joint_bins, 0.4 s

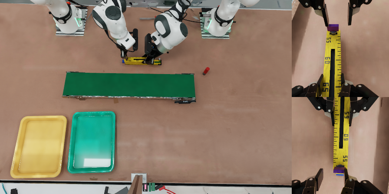R joints 79 10 -21 -139 12 151 -44, 265 -104 81, -3 7 -100, 100 3 -3, 43. L joints -59 24 -4 -128 -110 166 134, 275 10 36, 1 -58 -81, -100 -1 0, 35. Camera 865 19 1036, -32 1 -95, -1 100 1

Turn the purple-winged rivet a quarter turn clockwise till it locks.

130 129 126 129 126 127 132 125 128 128 128 128 128 128 128 0
